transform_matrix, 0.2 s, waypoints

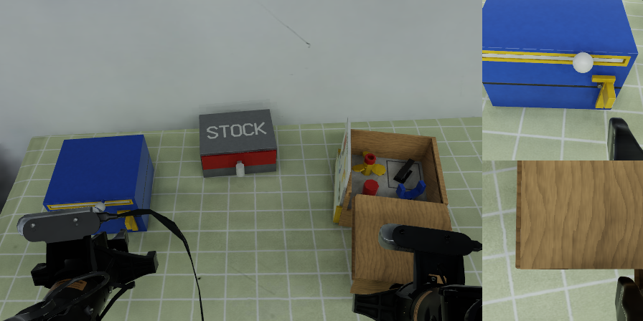R 226 -148 72, 44 -9 -89, -19 -98 0, 14. L 315 231 106, 85 3 -53, 6 -100 4, 22. Camera 24 42 581, 67 2 -74, -1 -100 -4
right matrix: 0.877 -0.194 0.439 0.226 -0.172 -0.981 -0.090 -0.148 0.449 0.003 -0.894 0.072; gripper: 0.014
left matrix: 0.523 0.064 0.850 0.315 0.070 -0.997 0.032 0.231 0.849 0.043 -0.526 0.106; gripper: 0.022

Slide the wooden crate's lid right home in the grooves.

right matrix: 0.876 -0.195 0.440 0.234 -0.177 -0.981 -0.082 -0.145 0.448 -0.006 -0.894 0.073; gripper: 0.000
left matrix: 0.523 0.064 0.850 0.315 0.070 -0.997 0.032 0.231 0.850 0.043 -0.526 0.106
